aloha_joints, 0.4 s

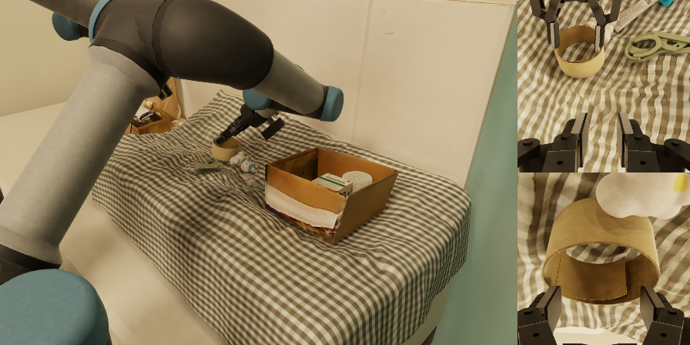R joints -165 -39 68 -110 -44 80, 639 275 211, -29 67 -68, -93 -38 2, 56. L joints -161 -77 106 -124 -125 81, 527 401 341, 26 -51 -82, -89 -46 0, 22. Camera -44 -591 699, 60 64 -48, 73 -69 0
[-2.803, -1.336, 1.848, -2.172, -2.175, 1.410, 0.25, -2.884, -0.685, 1.182, -1.911, -0.768, 1.391, 0.66]

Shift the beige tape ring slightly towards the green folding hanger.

[-2.803, -1.336, 1.848, -2.172, -2.175, 1.410, 0.26, -2.884, -0.681, 1.187, -1.916, -0.766, 1.391, 0.66]
